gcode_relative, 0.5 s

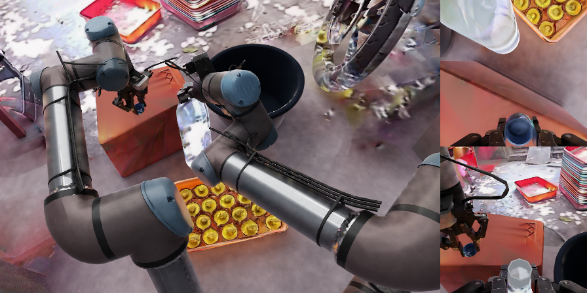R 657 24 388, 69 39 -61, 41 -90 -11, 29. L 723 204 288, 1 0 -100, -70 71 0, 33. Camera -6 0 1062, 55 -3 -84, -20 -98 -9

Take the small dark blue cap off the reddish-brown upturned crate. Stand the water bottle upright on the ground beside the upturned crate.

T1 G91 G1 X-4.9 Y4.9 Z-0.3 A-1.0 B-1.5 C1.3 S0.2
T2 G91 G1 X0.0 Y0.0 Z0.0 A0.0 B0.0 C0.0 S0.2
